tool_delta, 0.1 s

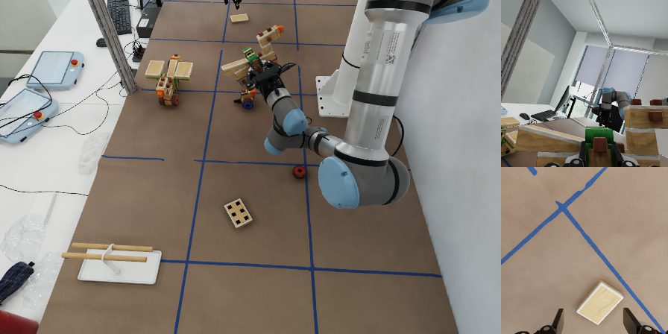R -98 887 1673, 18 97 18, -75 2 66, 77. L 16 705 943, -39 -7 92, 88 -33 35, 32. Camera 1007, 0 82 58, 100 0 0

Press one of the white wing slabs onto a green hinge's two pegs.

R487555532515489553501 L511540551473511511468
